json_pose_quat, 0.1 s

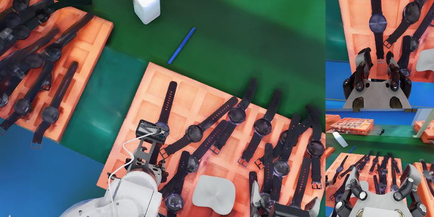R 356 -238 209, 96 16 -25, 16 -99 -1, 120. L 303 50 54, 43 5 -90, 9 -100 -2, 40. Camera 237 -11 1181, 17 8 -98, 40 -91 0
{"right": {"position": [0.356, -0.238, 0.209], "rotation": [0.052, -0.789, -0.060, -0.609], "gripper": 0.120}, "left": {"position": [0.303, 0.050, 0.054], "rotation": [0.019, -0.974, -0.041, -0.220], "gripper": 0.040}}

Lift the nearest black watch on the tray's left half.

{"left": {"position": [0.303, 0.047, 0.049], "rotation": [0.024, -0.975, -0.038, -0.215]}}
